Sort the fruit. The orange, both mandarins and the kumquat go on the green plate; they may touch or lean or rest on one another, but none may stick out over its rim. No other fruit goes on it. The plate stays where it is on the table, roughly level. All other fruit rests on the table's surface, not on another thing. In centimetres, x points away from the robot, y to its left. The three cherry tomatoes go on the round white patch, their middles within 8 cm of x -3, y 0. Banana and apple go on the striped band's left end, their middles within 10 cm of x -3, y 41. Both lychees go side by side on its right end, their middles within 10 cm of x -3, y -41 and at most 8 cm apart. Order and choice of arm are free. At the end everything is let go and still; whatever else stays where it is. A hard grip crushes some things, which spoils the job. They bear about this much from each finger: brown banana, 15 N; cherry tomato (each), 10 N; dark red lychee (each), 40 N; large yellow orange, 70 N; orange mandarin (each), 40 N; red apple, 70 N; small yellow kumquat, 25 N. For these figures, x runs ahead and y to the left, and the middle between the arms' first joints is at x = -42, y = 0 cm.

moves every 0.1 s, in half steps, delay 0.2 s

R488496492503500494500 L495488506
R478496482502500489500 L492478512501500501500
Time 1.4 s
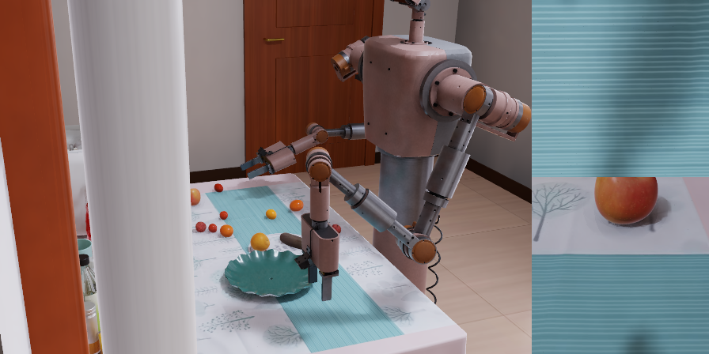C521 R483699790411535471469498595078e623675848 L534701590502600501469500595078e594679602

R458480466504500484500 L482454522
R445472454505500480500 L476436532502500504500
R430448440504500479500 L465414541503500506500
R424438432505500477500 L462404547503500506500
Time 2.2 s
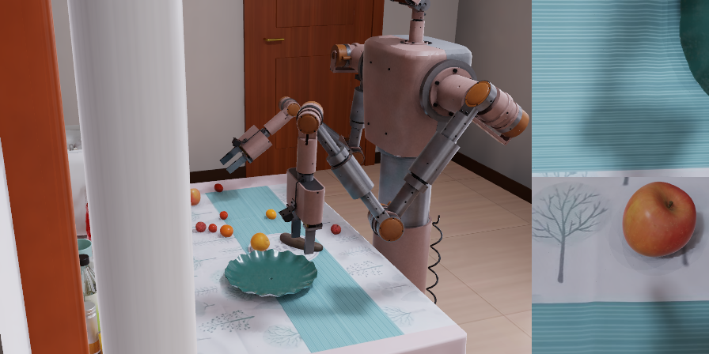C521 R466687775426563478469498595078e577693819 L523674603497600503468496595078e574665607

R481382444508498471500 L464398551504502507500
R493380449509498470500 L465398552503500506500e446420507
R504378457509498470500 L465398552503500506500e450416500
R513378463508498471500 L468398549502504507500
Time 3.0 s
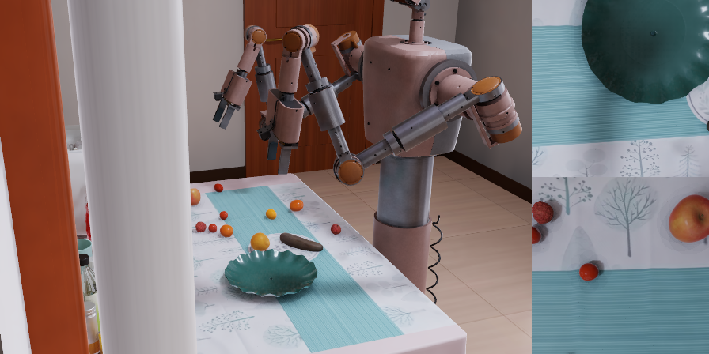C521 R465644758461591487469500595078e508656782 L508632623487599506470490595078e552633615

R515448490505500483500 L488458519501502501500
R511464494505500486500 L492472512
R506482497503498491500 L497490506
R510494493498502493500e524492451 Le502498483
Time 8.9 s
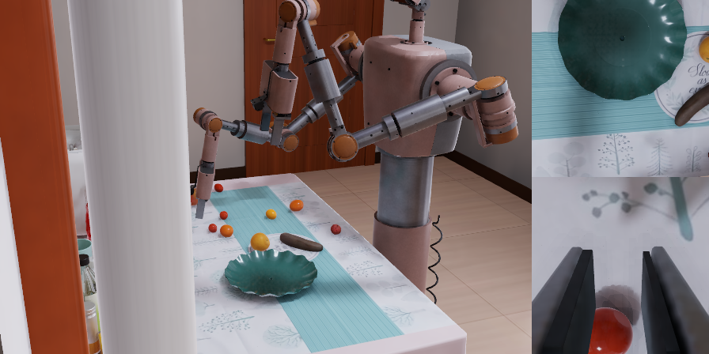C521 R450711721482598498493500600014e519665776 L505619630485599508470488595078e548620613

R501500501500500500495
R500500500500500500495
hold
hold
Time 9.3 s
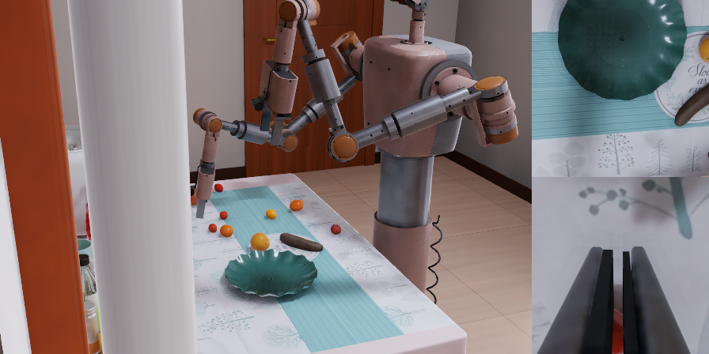C521 R450711722482598498494500600001e519665776 L505619630485599508470488595078e548620613

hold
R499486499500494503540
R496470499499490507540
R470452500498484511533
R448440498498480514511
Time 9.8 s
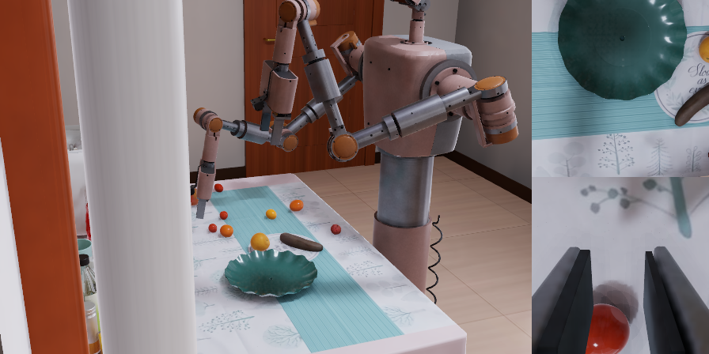C521 R450710721481598498491501600028e518665777 L505619630485599508470488595078e548620613

R433448498496480516500
R431464498496478516500
R448478500498482511500
R463486501499488510500
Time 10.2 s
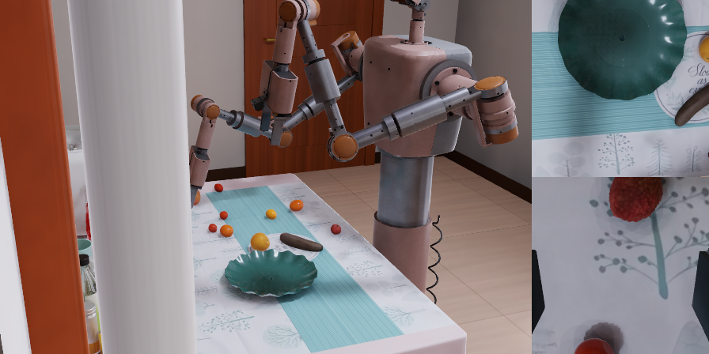C521 R440699721472596492476501597050e514662779 L505619630485599508470488595078e548620613

R482494499500494506500
R494498500
Re495498509
hold
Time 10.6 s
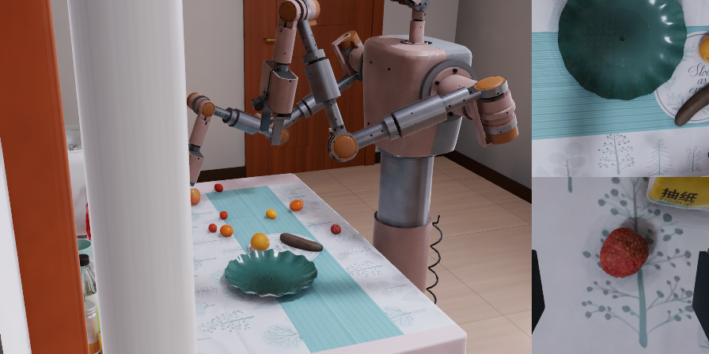C521 R433697721467594489469500595050e512661781 L505619630485599508470488595078e548620613

hold
hold
hold
R496516499
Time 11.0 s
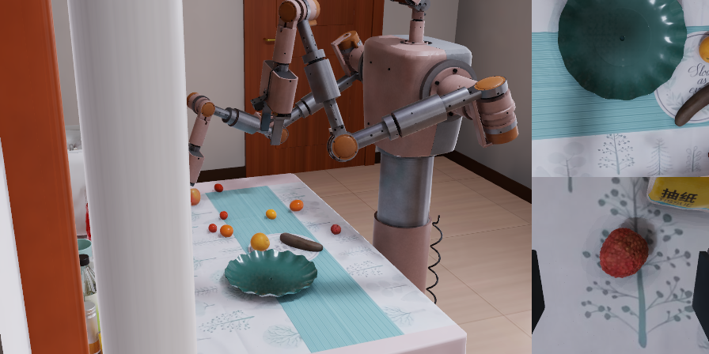C521 R433697721467594489468500595050e511660781 L505619630485599508470488595078e548620613

R493534499
R493558499
R493574499
R494574500
R497566500
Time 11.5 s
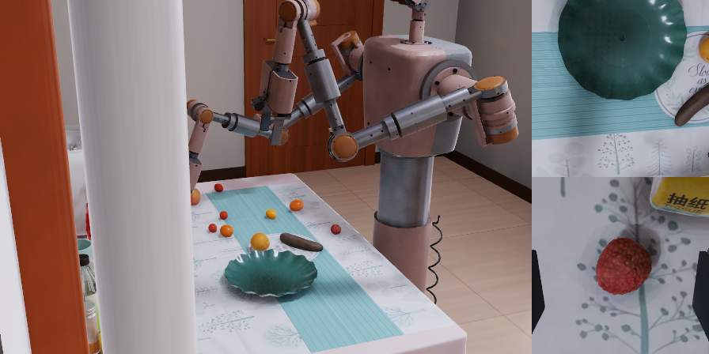C521 R431705720467594489469500595050e512662782 L505619630485599508470488595078e548620613

R500554500
R500546500
R500532500500500500495
R500524500500500500495
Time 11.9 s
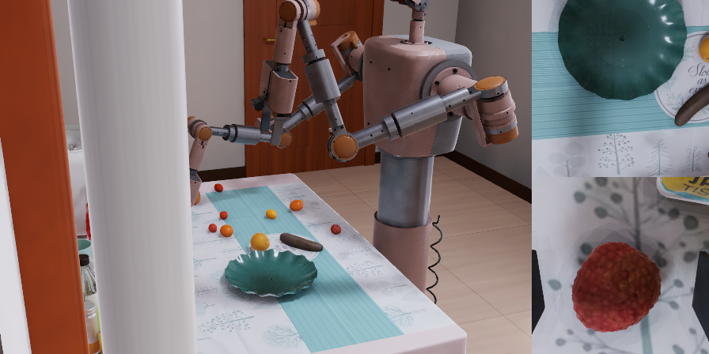C521 R430717721467594489469500595050e514664782 L505619630485599508470488595078e548620613

R500514500500500500492
R500506500500500500492
R500502500500500500492
R500502500500500500492
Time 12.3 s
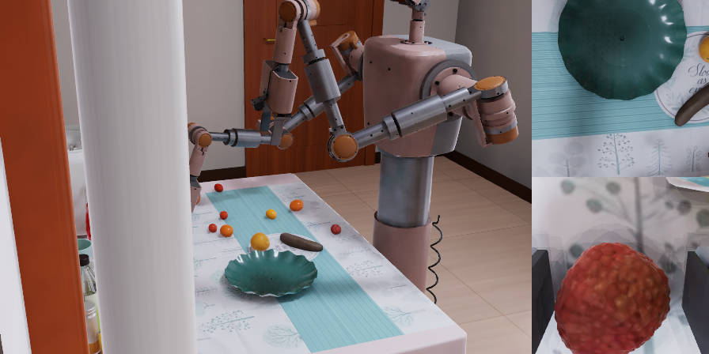C521 R430721721467594489469500595042e515665783 L505619630485599508470488595078e548620613

R500502500500500500492
R500502500500498500492
R500484500500500500492
R500464500500500500492
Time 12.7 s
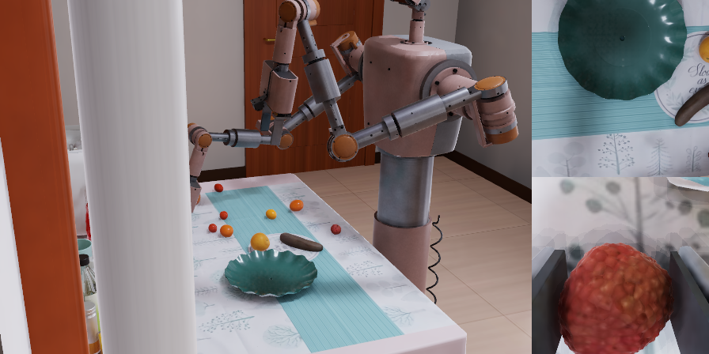C521 R430722721467594489469500595031e515665783 L505619630485599508470488595078e548620613

R500446500500500500492
R497436500499500501492
R499458499499500501495
R499486499500500500495
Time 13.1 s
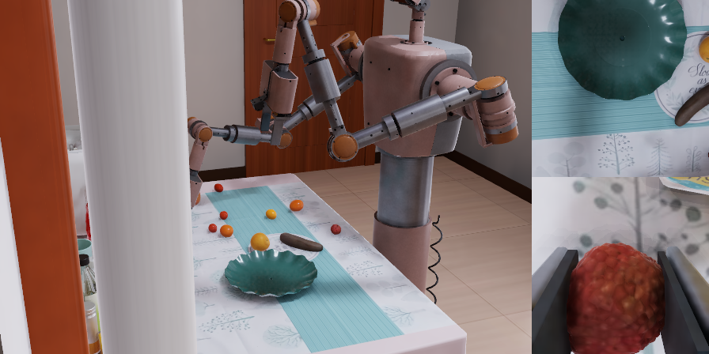C521 R431715721468594490468499595024e514664782 L505619630485599508470488595078e548620613

R500500500500500500506
hold
hold
R504486507
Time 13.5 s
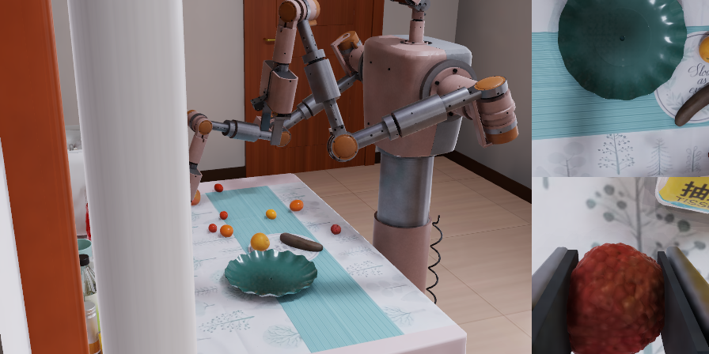C521 R431711720467594489468500595024e513663782 L505619630485599508470488595078e548620613

R510470515
R533466547
R553470575
R570484598
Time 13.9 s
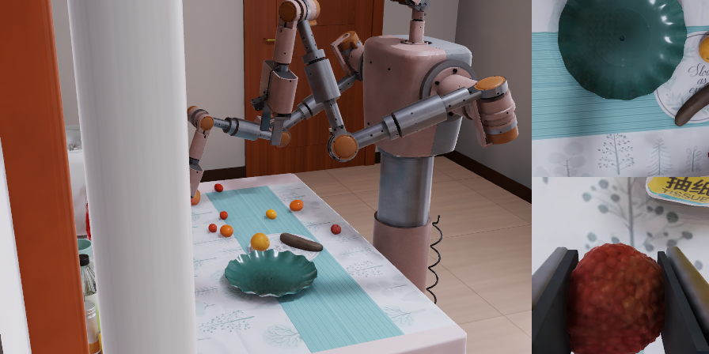C521 R433707723467594489468500595024e514665785 L505619630485599508470488595078e548620613

R579490606
R582498612
R580500610
R577504608
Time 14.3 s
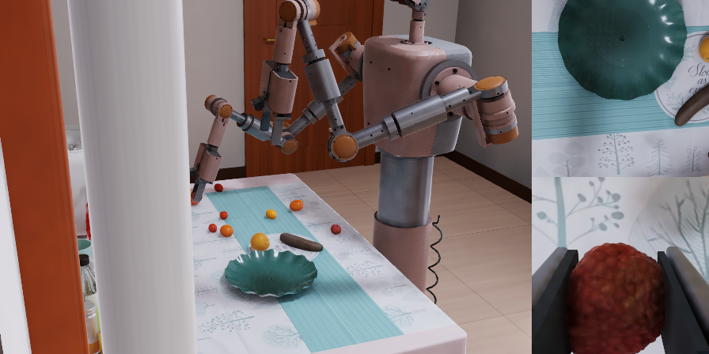C521 R447703742467594489468500595024e521675799 L505619630485599508470488595078e548620613

R576506604
R570514595
R565520588
R555530576
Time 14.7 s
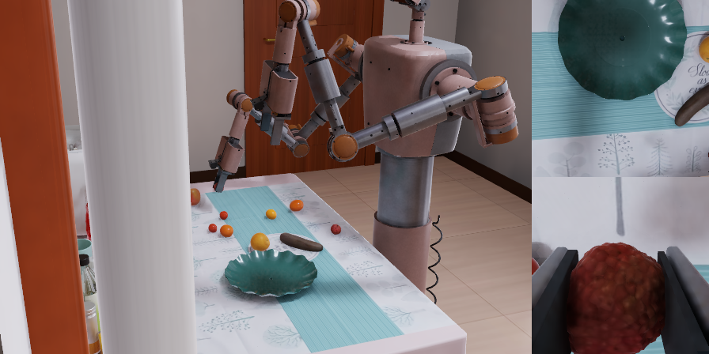C521 R463704763467594489468500595024e533684817 L505619630485599508470488595078e548620613

R548536566
R537544548
R527550536
R516548521
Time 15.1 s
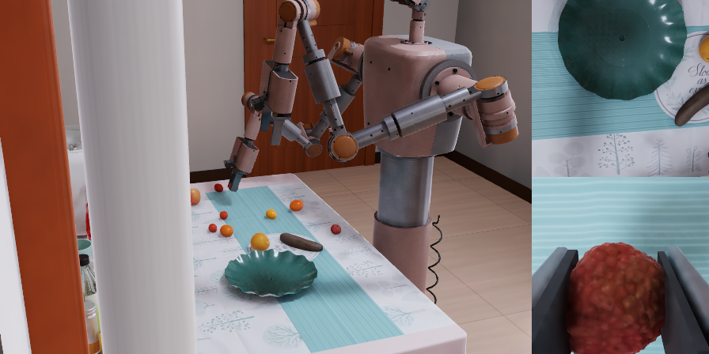C521 R473710777467594489469500595024e546688831 L505619630485599508470488595078e548620613

R509544511e537508507
R503534503e525508499
R502524504
R503514500
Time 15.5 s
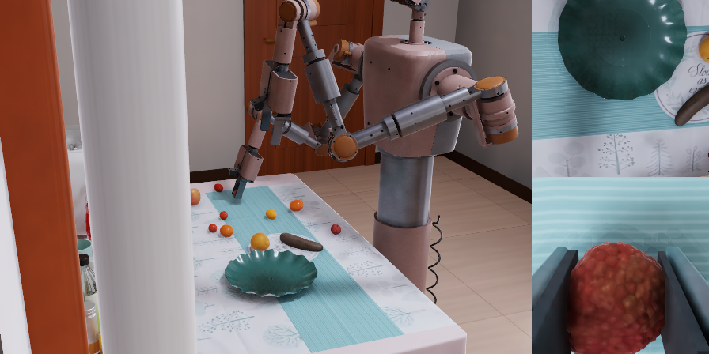C521 R476719781467594490469499595024e554689836 L505619630485599508470488595078e548620613

R501506499
R500502500500498500522
R500502500500498500522
R500502500500500500507
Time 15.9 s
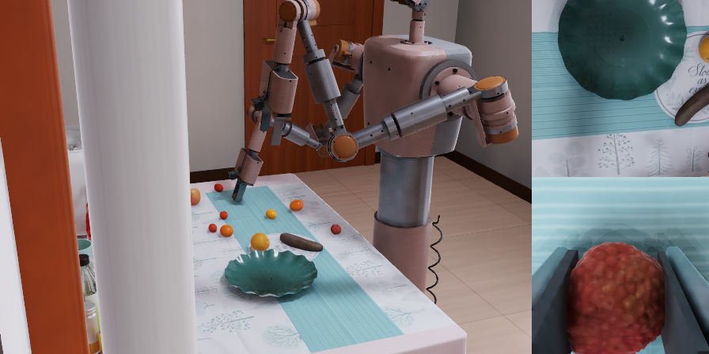C521 R476721781467594489469500595031e556690836 L505619630485599508470488595078e548620613

hold
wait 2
R500482500
R500464500
R484428496501490499500
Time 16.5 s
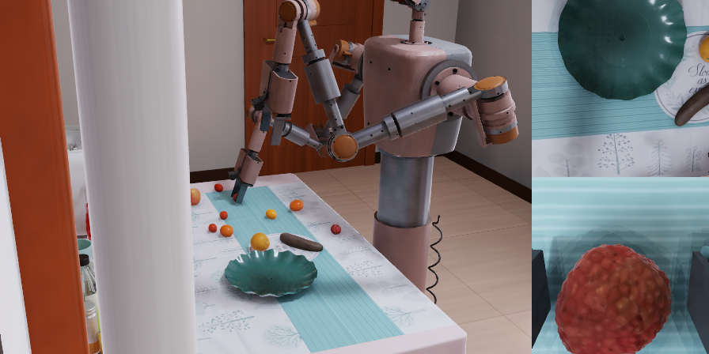C521 R476721782467594490468500595046e555689836 L505619630485599508470488595078e548620613

R470402494501480499500
R427402487504460498533
R397416481507442496533
R378432479508434491514
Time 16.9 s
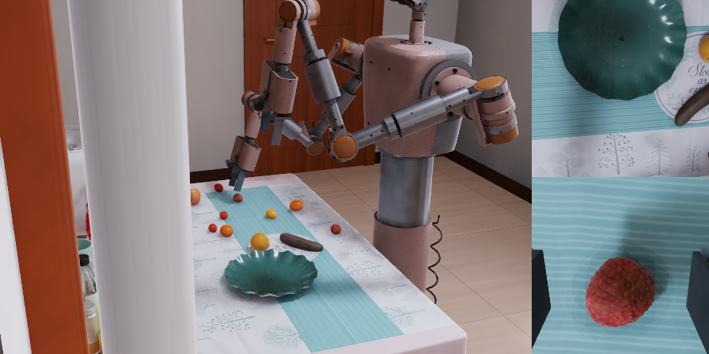C521 R473708780471595487456499590055e543685833 L505619630485599508470488595078e548620613

R373446477508428491500
R389458481508428491500
R408466485508432491500
R436476489508444491500
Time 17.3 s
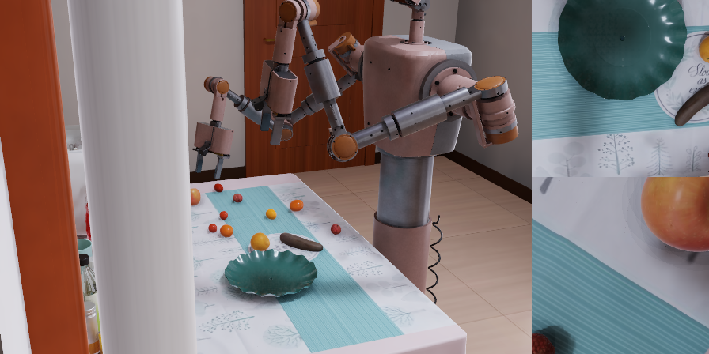C521 R449695775485597481417498556079e516670829 L505619630485599508470488595078e548620613

R456482492507456496500
R479492496503478497500
R493498499
hold
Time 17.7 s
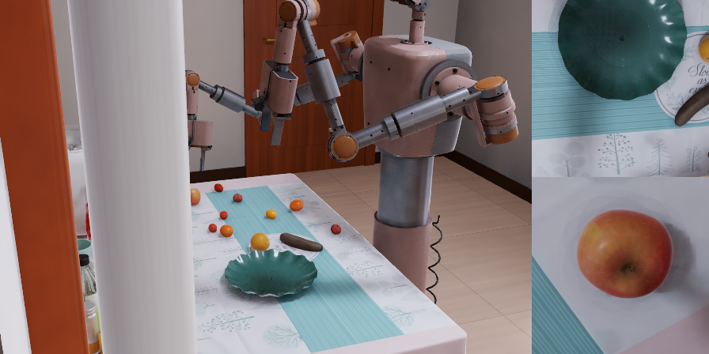C521 R437690774495598483402499521079e502656825 L505619630485599508470488595078e548620613

hold
hold
R500518503
R502538507
R505566510
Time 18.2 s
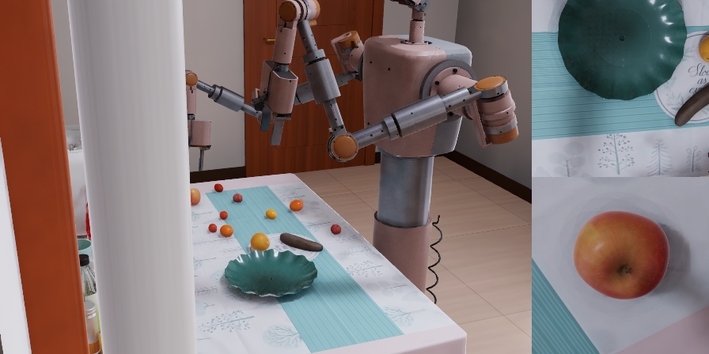C521 R436691774496598483402500520079e502656824 L505619630485599508470488595078e548620613

R505584513
R506584511
R504576507
R502562504e521524492
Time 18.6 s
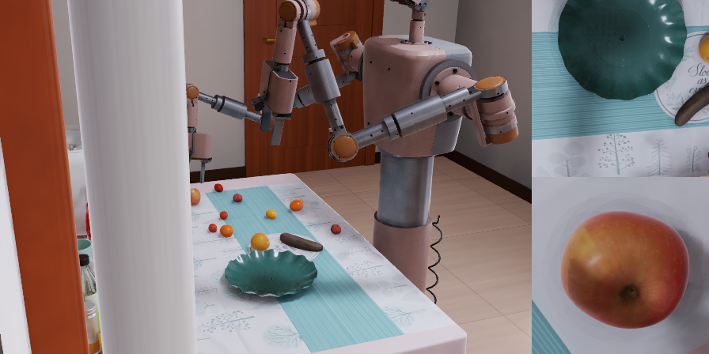C521 R437704775496598482402500519079e506661826 L505619630485599508470488595078e548620613

R503552503
R503538500500500500494
R503526500500500500494
R500516500500500500488
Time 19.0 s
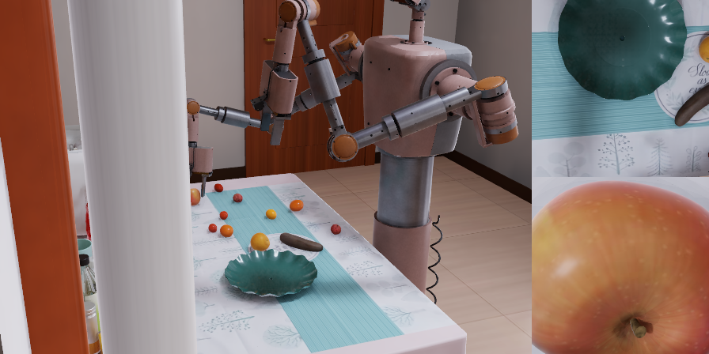C521 R437716777496598483402500520077e510665826 L505619630485599508470488595078e548620613

R500510500500500500488
R501486501501500499488
R501466501501500499488
R500448500500500500494
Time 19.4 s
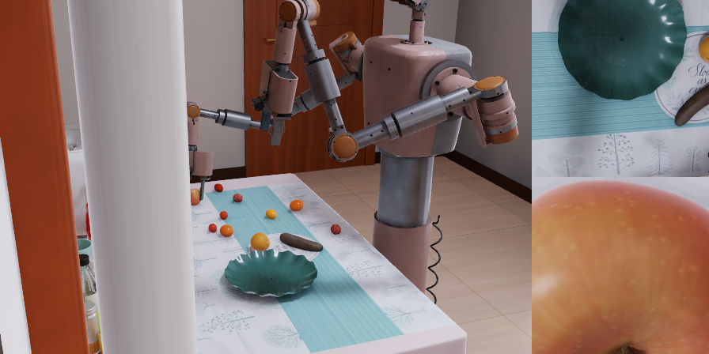C521 R437718777496598483402500520069e510666826 L505619630485599508470488595078e548620613

R497436497499500501494
R499458499499500501494
R497486500500500500504
hold
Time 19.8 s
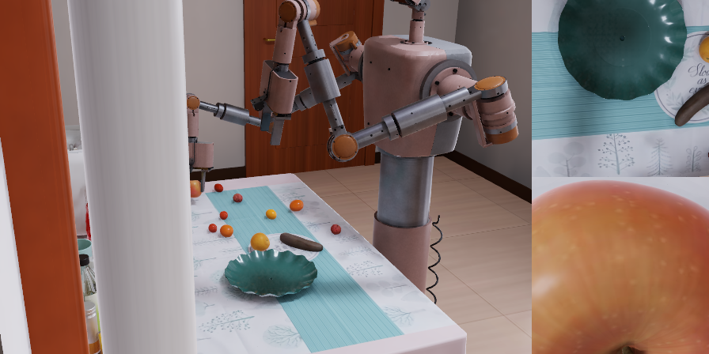C521 R438710776497599483402500519069e508664825 L505619630485599508470488595078e548620613

hold
hold
R511482491
R521468481500498500500
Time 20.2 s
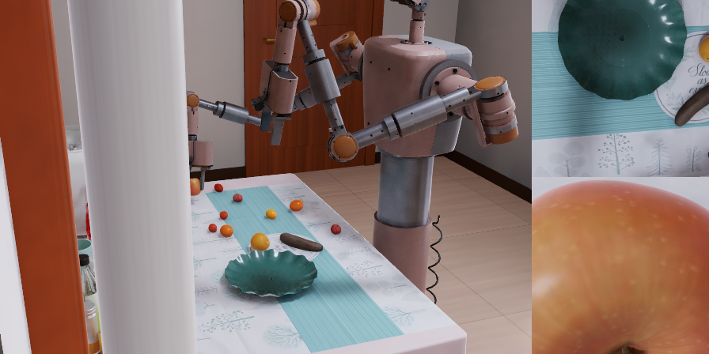C521 R438709776497599483402501520069e508663825 L505619630485599508470488595078e548620613

R551464452500496503500
R577470427500494503500
R597480405500492500500
R604490400500492500500
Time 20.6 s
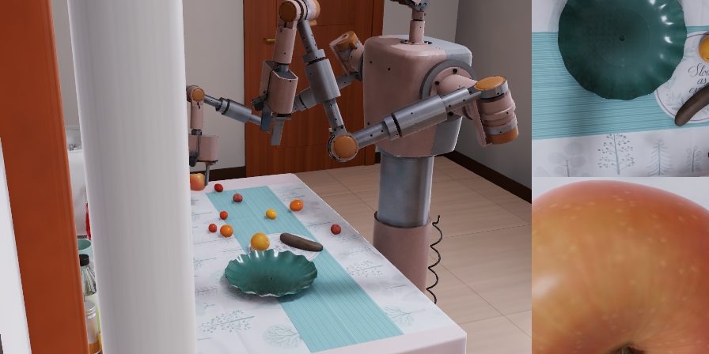C521 R444702770496599483402500519069e509664823 L505619630485599508470488595078e548620613

R608496396500490500500
R608500396500490500500
R610500394500490500500
R610500394499490501500
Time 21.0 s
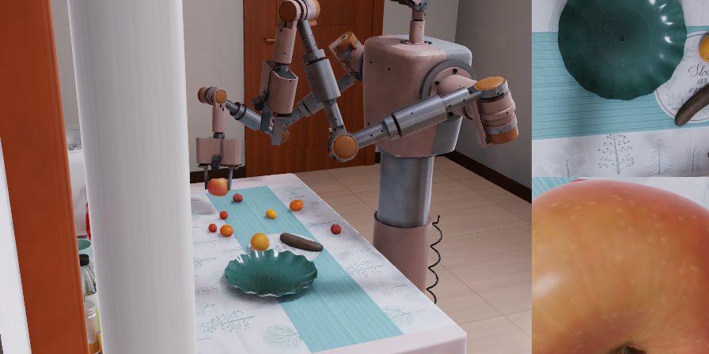C521 R465700750497599483401500515069e514671813 L505619630485599508470488595078e548620613

R608500396499490501500
R610500397500490500500
R611500396500490500500
R611498396500490500500
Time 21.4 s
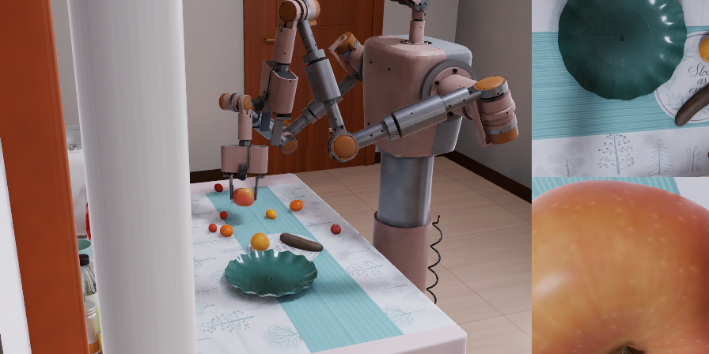C521 R487700729498598483400500510069e521675799 L505619630485599508470488595078e548620613

R611498396500490500500
R610500394500490500500
R610500397499490499500
R608500399499490499500
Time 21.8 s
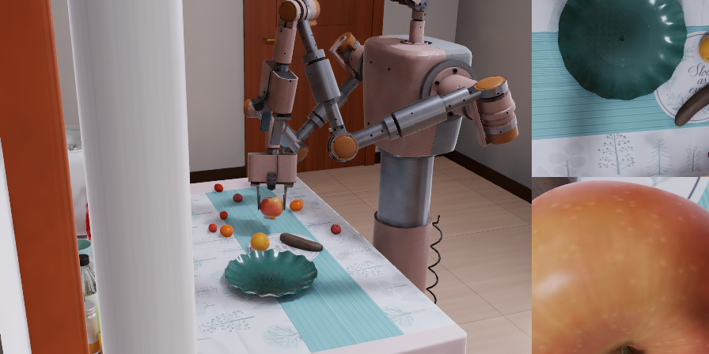C521 R509700708499599483400500504069e529677783 L505619630485599508470488595078e548620613

R602506406500492500500e525482438
R595512410500492500500e517478444
R578524425501492501500
R571532435501494501500
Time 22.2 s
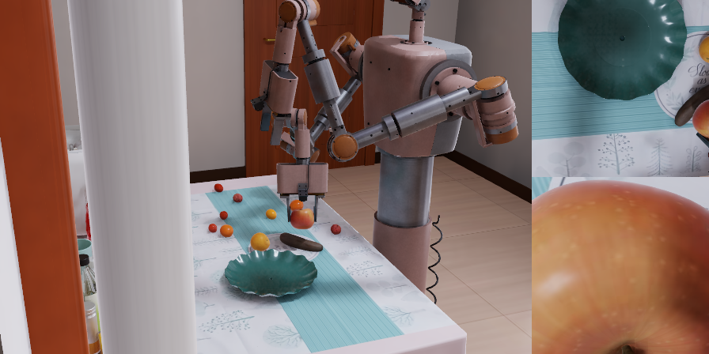C521 R531702689501598482400501499069e537675769 L505619630485599508470488595078e548620613

R555542450500494500500
R536550465500492503500
R519552482
R507550493
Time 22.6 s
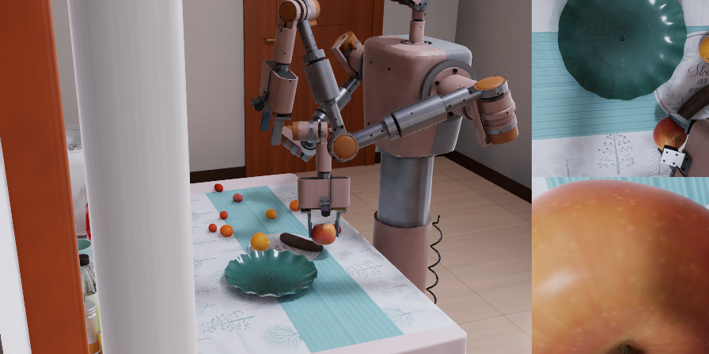C521 R544708676502598482400501495069e534670763 L505619630485599508470488595078e548620613

R503540497
R503528500
R500516500
R499508501
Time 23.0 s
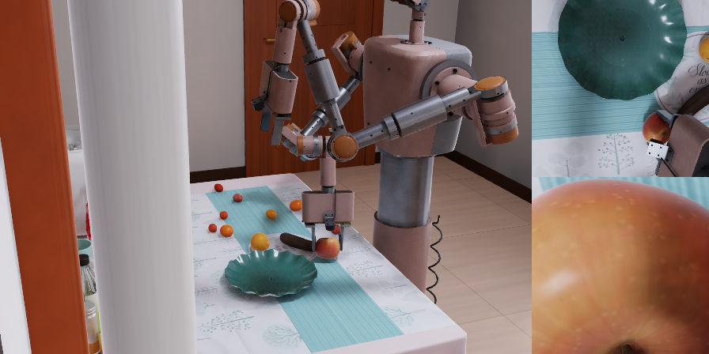C521 R546717674501598482400500493069e534670764 L505619630485599508470488595078e548620613

R499504501500500500514e514508500
R500502500500500500510e514508500
hold
hold
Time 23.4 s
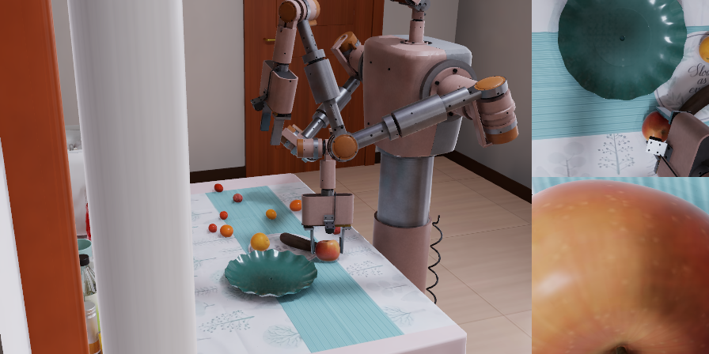C521 R546719674501598482400499493076e535671764 L505619630485599508470488595078e548620613

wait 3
R500482500
R500464500
R495436517
R490416534
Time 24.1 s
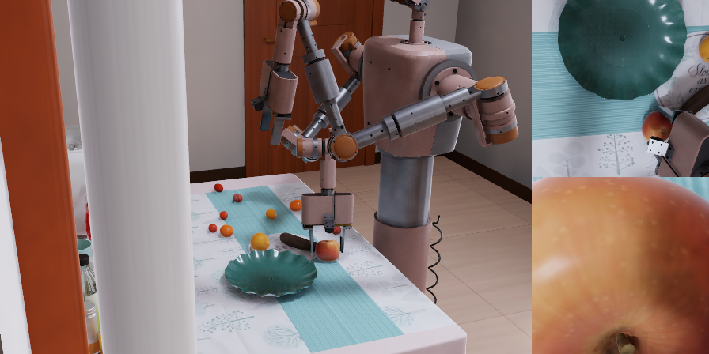C521 R546716674501598482400500494078e533670765 L505619630485599508470488595078e548620613

R481434576500500500492
R473460614500500500492
R469478633500500500489
R469484635500502500491
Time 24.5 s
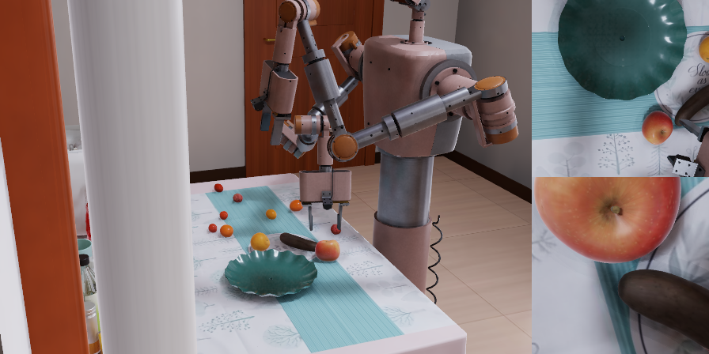C521 R544703685501598482400500493073e528669769 L505619630485599508470488595078e548620613

R469490635
R469492635
R469494635
R469492638
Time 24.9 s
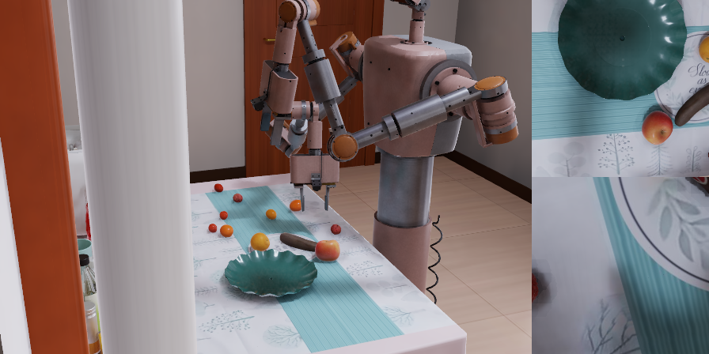C521 R538700712501598483400500494064e522674790 L505619630485599508470488595078e548620613

R469492635
R469494633
R476496614
R478496597e523500598
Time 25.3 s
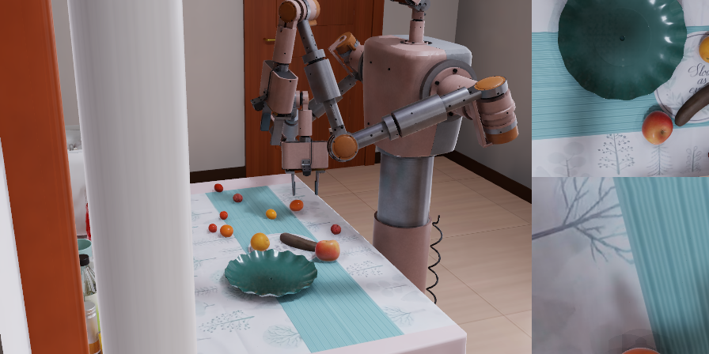C521 R532698739501598482400500493064e521677814 L505619630485599508470488595078e548620613

R484496570e522502567
R489498547
R495498523
R499500507
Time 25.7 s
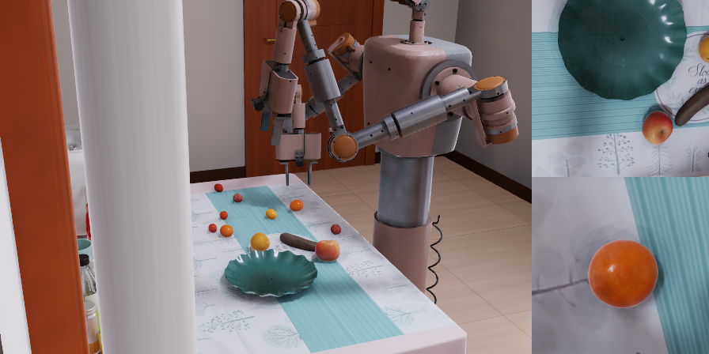C521 R528698757501599483400500494064e524677831 L505619630485599508470488595078e548620613

hold
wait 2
R500516503
R502534504
R503558508
